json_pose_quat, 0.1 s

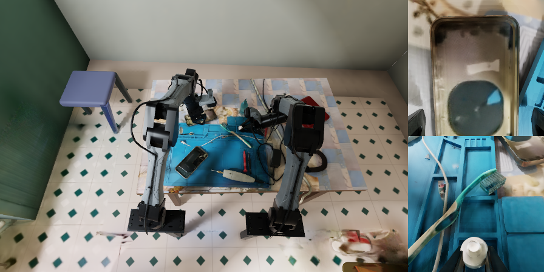R 407 -123 24, -1 84 -55, 100 0 -2, 18. L 468 78 28, 3 -30 -95, -94 -33 8, 87. Camera -92 36 865, 47 2 -88, 3 -100 -1
{"right": {"position": [0.407, -0.123, 0.024], "rotation": [0.345, -0.626, -0.618, -0.329], "gripper": 0.018}, "left": {"position": [0.468, 0.078, 0.028], "rotation": [0.117, 0.810, -0.567, 0.098], "gripper": 0.087}}

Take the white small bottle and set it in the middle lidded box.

{"right": {"position": [0.410, -0.123, 0.024], "rotation": [0.338, -0.625, -0.619, -0.334], "gripper": 0.008}, "left": {"position": [0.469, 0.073, 0.020], "rotation": [0.118, 0.805, -0.573, 0.097], "gripper": 0.088}}
